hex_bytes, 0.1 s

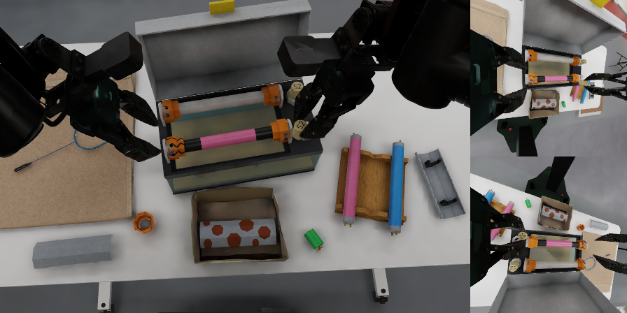R 116 644 349, -32 94 -8, -26 0 97, 24. L -148 643 326, 50 87 3, 18 -7 -98, 54. Camera 824, -1 91 41, 100 1 0

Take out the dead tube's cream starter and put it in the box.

88378985E7B980C8C8D278008008008008008006EB
